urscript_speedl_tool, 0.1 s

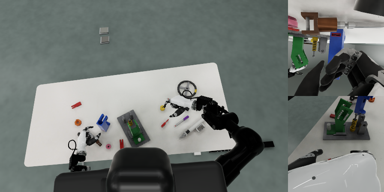R 118 1054 381, -71 58 -39, -48 0 88, 55, tips -35 107 225, -28 177 203, -40 120 159, -60 125 150, -80 130 142. L -301 1138 294, 64 31 71, -76 8 65, 58, tips 36 107 226, 29 181 206, 41 123 159, 61 128 151, 82 135 145. Camera 1224, -1 91 41, 100 2 0

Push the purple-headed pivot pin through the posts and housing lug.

speedl(in_tool([0.000, 0.000, 0.000, 0.00, 0.00, 0.00]), a=5) # right
rq_move(102) # right
set_thumb([0.000, 0.000, 0.000]) # right
set_index([0.000, 0.000, 0.000]) # right
set_middle([0.000, 0.000, 0.000]) # right
set_ring([0.000, 0.000, 0.000]) # right
set_little([0.000, 0.000, 0.000]) # right
speedl(in_tool([-0.025, 0.031, 0.053, 0.00, 0.01, 0.12]), a=5) # left
rq_move(82) # left
set_thumb([0.000, 0.000, 0.000]) # left
set_index([0.000, 0.000, 0.000]) # left
set_middle([0.000, 0.000, 0.000]) # left
set_ring([0.000, 0.000, 0.000]) # left
set_little([0.000, 0.000, 0.000]) # left
